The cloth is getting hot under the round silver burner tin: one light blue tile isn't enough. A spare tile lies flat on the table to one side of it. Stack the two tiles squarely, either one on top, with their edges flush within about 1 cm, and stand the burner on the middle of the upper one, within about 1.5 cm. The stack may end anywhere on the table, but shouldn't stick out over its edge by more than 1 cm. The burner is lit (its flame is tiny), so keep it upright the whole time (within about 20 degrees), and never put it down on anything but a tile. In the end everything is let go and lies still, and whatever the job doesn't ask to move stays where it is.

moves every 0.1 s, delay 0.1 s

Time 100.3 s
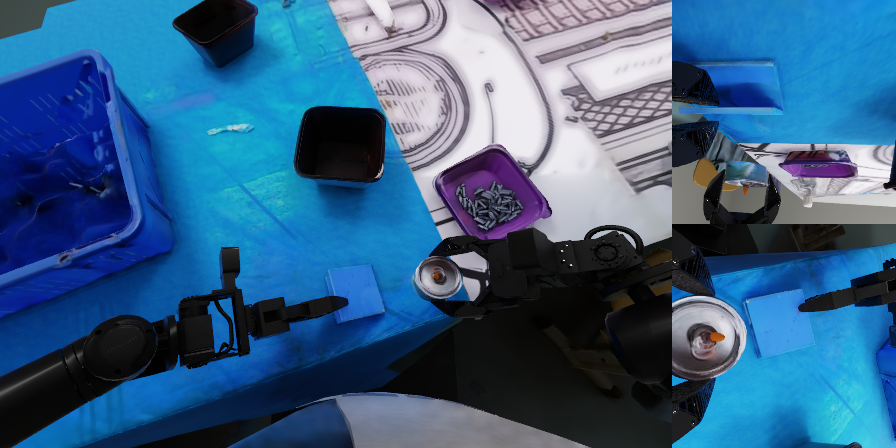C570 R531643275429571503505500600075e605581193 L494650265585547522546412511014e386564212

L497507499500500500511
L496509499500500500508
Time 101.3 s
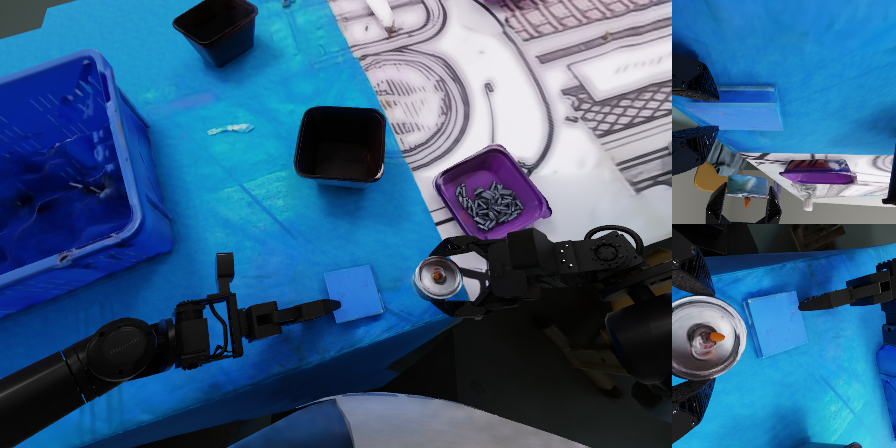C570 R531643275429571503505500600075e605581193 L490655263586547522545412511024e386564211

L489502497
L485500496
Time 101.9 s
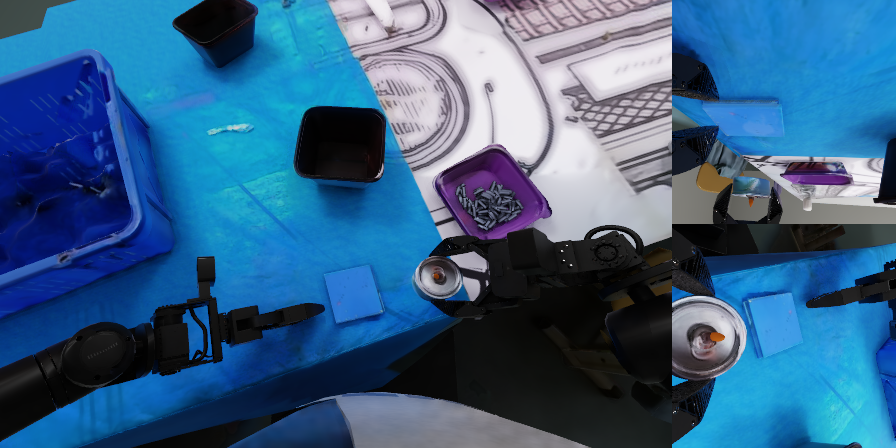C570 R531643275429571503505500600075e605581193 L482654262585547522546412511024e383558212

L485486495
L488491496
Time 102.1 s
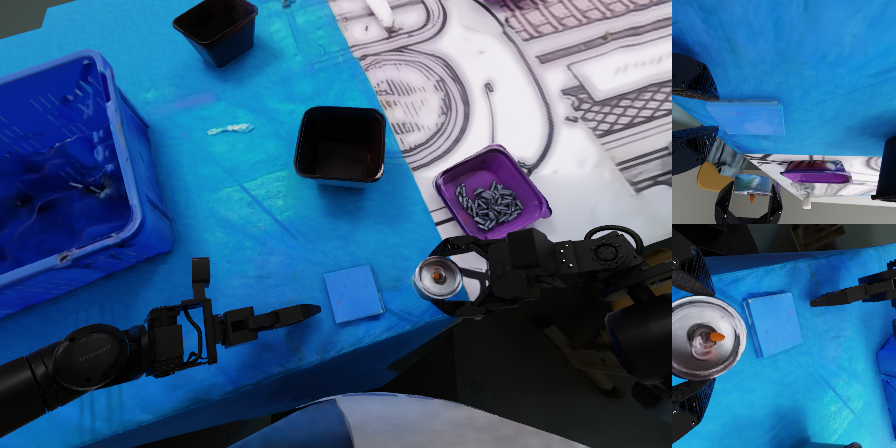C570 R531643275429571503505500600075e605581193 L480652261585547523545412511024e381556213

L496498497
hold
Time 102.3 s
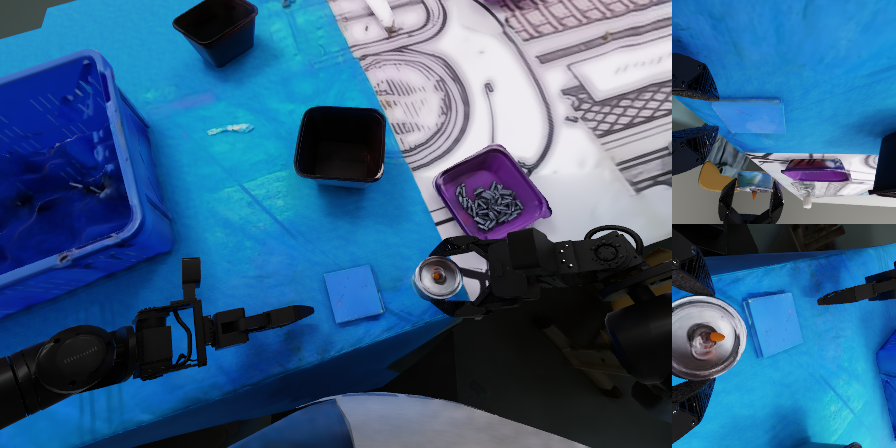C570 R531643275429571503505500600075e605581193 L478650260585547522546412511024e380553214

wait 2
R495501499
R489502499
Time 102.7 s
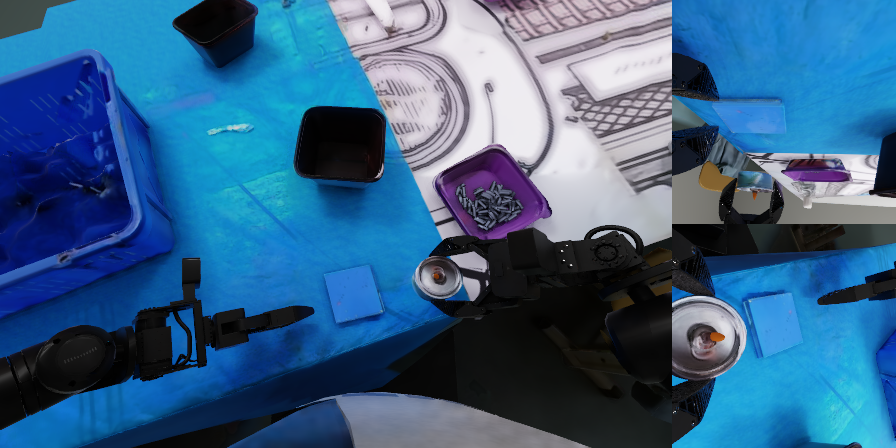C570 R531643275430571503505500600075e605581193 L478650260585547522546412511024e380553214

R484501499
R484500500
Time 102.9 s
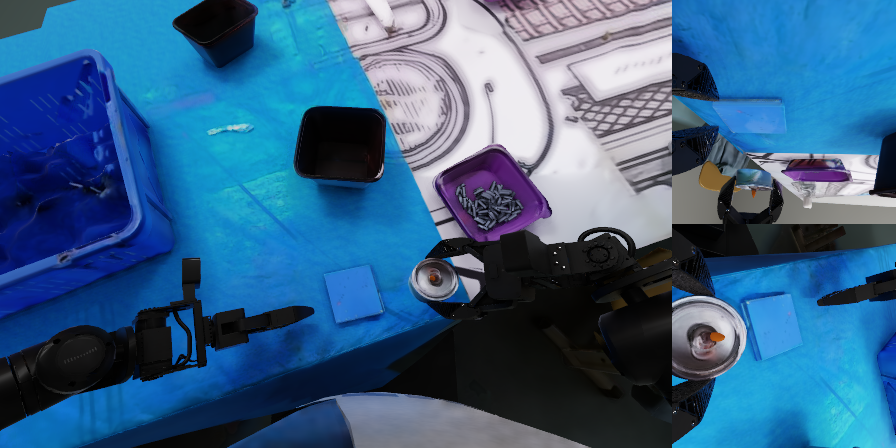C570 R528644274430571503505500600075e604582193 L478650260585547522546412511024e380553214

R484501500
R484501500
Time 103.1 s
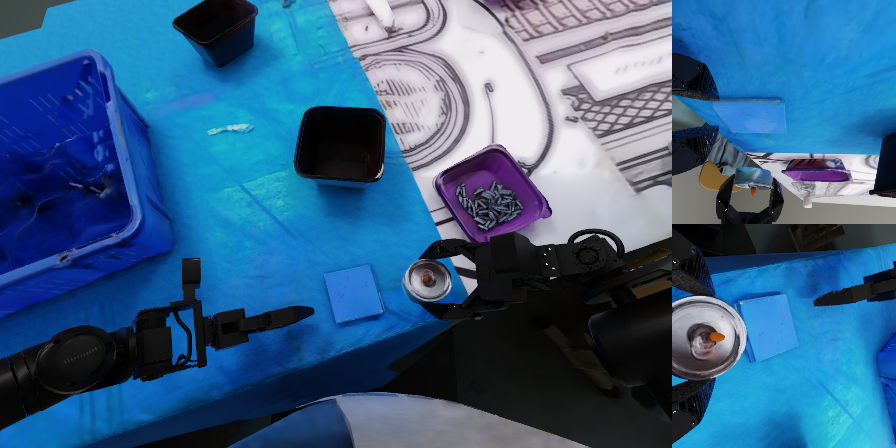C570 R526644274430571503505500600075e603583193 L478650260585547522546412511024e380553214

R483501500
R484501500
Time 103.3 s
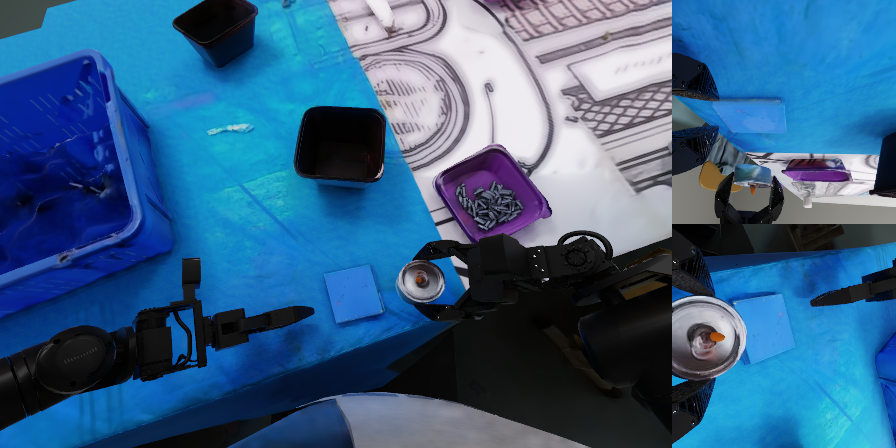C570 R523645274430571503505500600075e602584194 L478650260585547522546412511024e380553214

R484500500
R484500500
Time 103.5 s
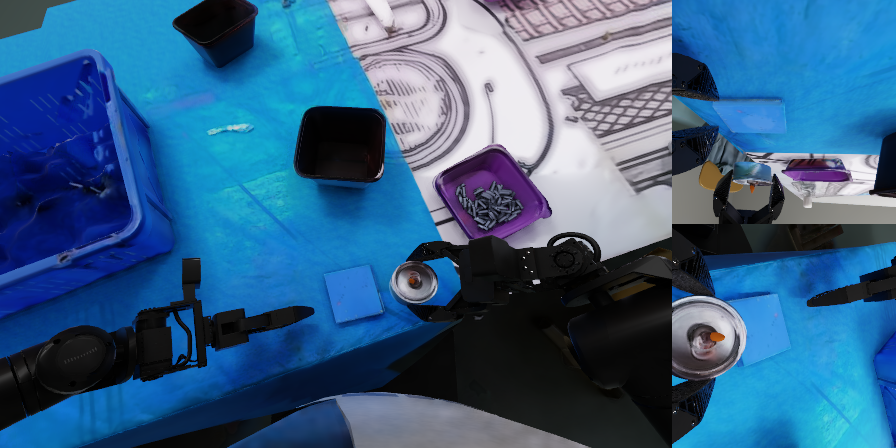C570 R520645273430571503505500600075e600585194 L478650260585547522546412511024e380553214

R483500500
R484501500
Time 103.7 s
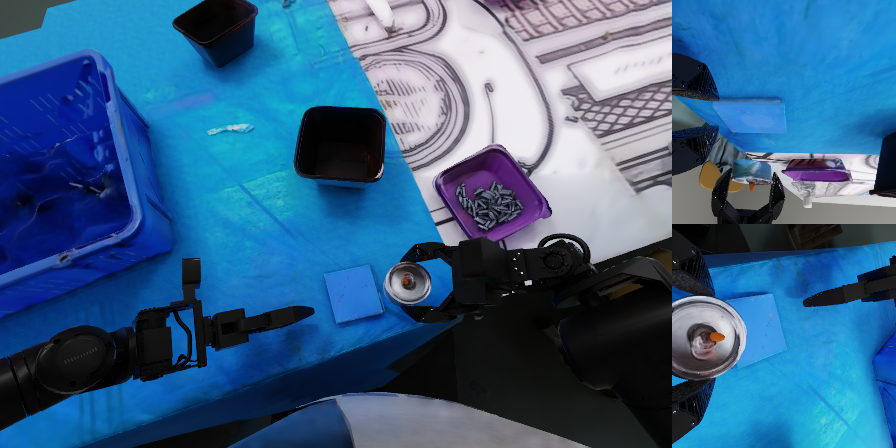C570 R517646273430571503505500600075e599586194 L478650260585547522546412511024e380553214

R484501500
R484501500
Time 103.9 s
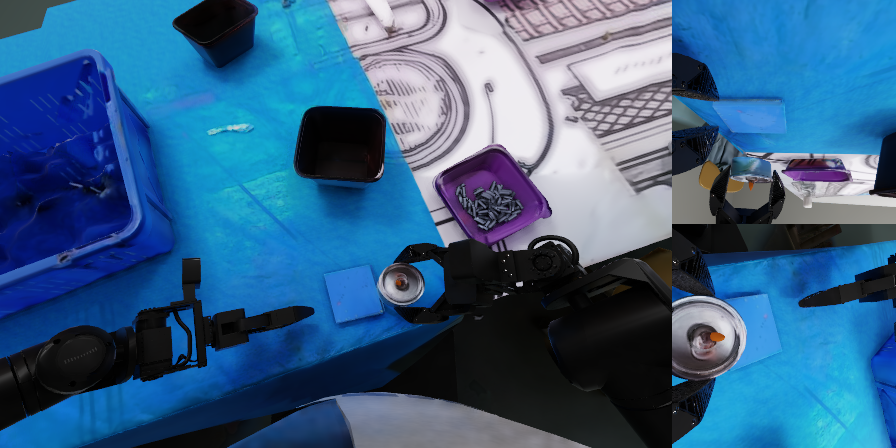C570 R514646273430571503505500600075e598587195 L478650260585547522546412511024e380553214

R484501500
R485501500
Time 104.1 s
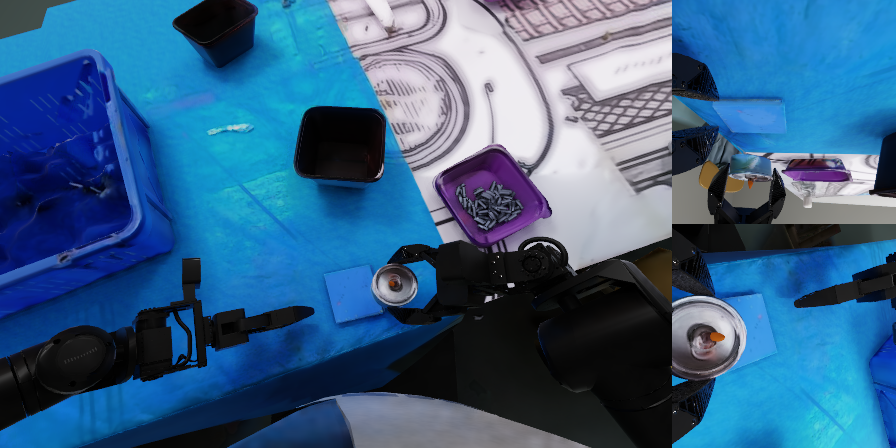C570 R511646272430571503505500600075e596588195 L478650260585547522546412511024e380553214

R485502500
R485502499
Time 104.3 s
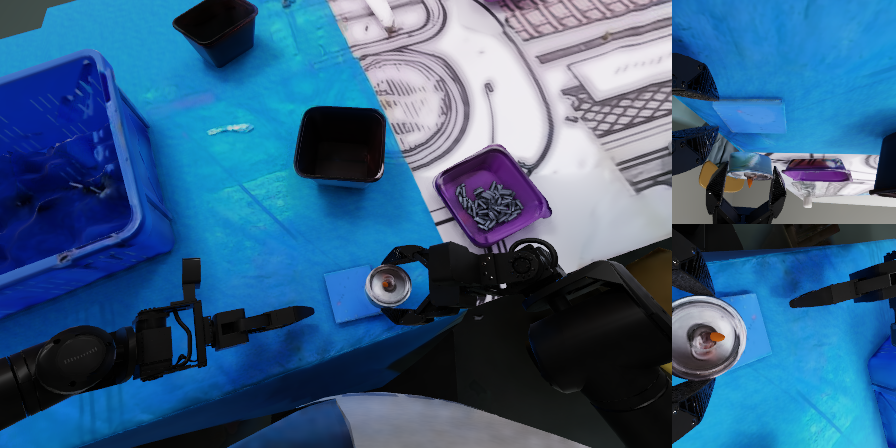C570 R508647272430571503505500600075e595588195 L478650260585547522546412511024e380553214

R484502499
R485502500
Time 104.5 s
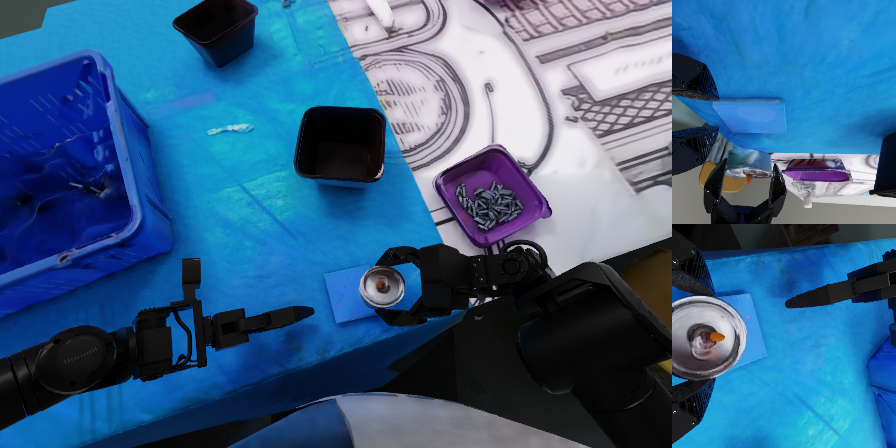C570 R505647272430571503505500600075e593589196 L478650260585547522546412511024e380553214

R485503500
R485504500
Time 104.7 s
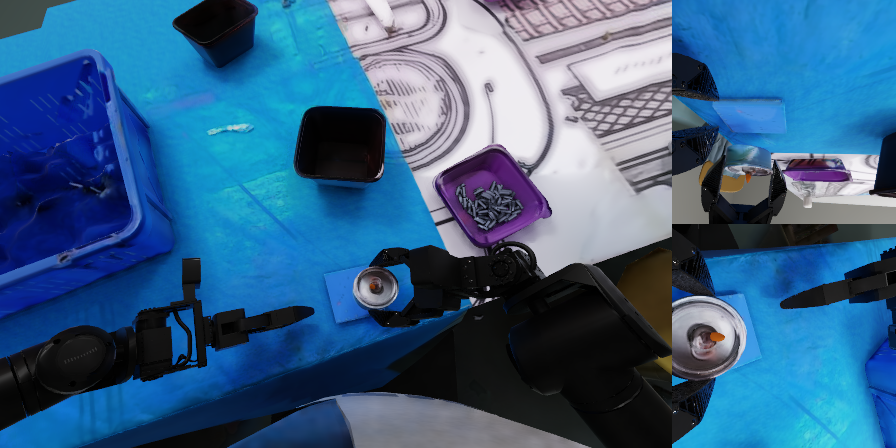C570 R503648271430571503505500600075e591590196 L478650260585547522546412511024e380553214

R484505500
R486504500
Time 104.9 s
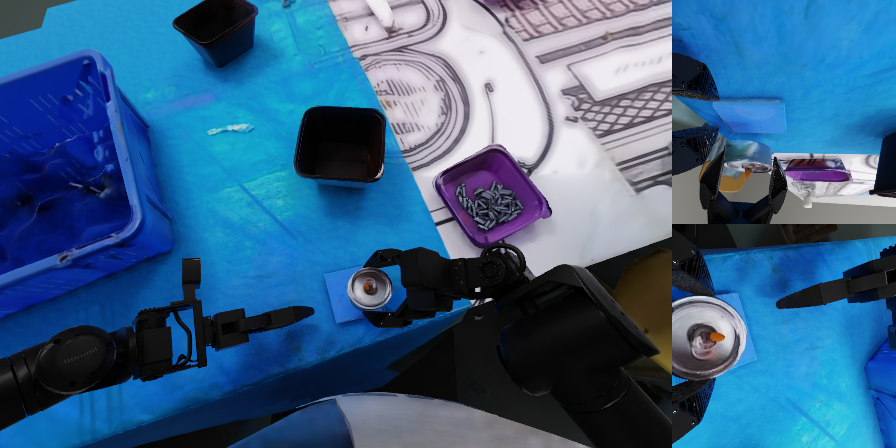C570 R500649271430571503505500600075e590591197 L478650260585547522546412511024e380553214

R488507500
R489510501
